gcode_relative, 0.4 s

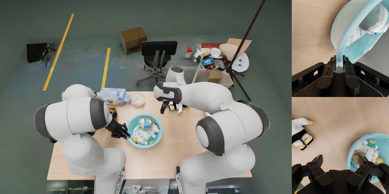R 394 -78 166, -17 10 -98, -90 38 20, 85. L 213 163 93, -30 -72 -62, 38 -69 62, 15. Camera -163 33 1147, 55 2 -84, 5 -100 1

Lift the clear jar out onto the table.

T1 G91 G1 X-34.1 Y45.3 Z4.0 A-5.3 B-7.2 C7.7 S85.0
T2 G91 G1 X0.0 Y0.0 Z0.0 A0.0 B0.0 C0.0 S0.1
